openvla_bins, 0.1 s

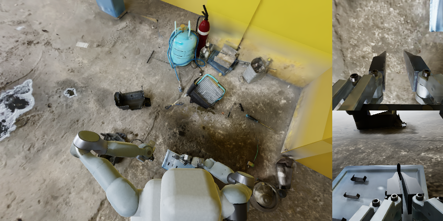R 61 377 1457, -93 -13 35, 27 -88 38, 5. L -126 363 1344, 0 40 92, 89 41 -19, 23. Camera 1548, -1 -40 -92

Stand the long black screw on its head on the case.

128 128 128 128 128 128 0 128 128 128 128 128 128 57
